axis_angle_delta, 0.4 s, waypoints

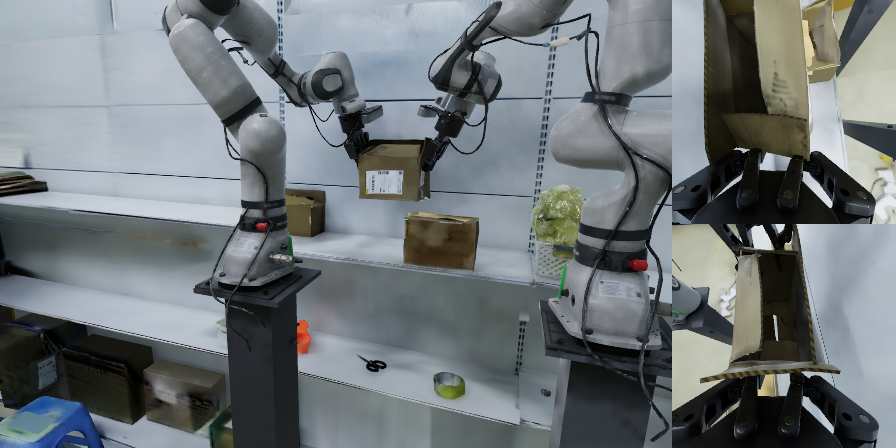R 417 44 273, 5 41 -91, 99 -12 0, 42. L 420 258 276, 21 -22 -95, -97 11 -23, 42. Camera -943 -194 405, 90 36 -23, 37 -93 0

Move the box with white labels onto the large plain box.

right position: -2.5 -4.9 0.2; rotation: 0.44 0.27 -0.86 1.6; gripper: 4.2
left position: -3.0 -6.4 0.2; rotation: -0.36 -0.11 -0.93 2.4; gripper: 4.2
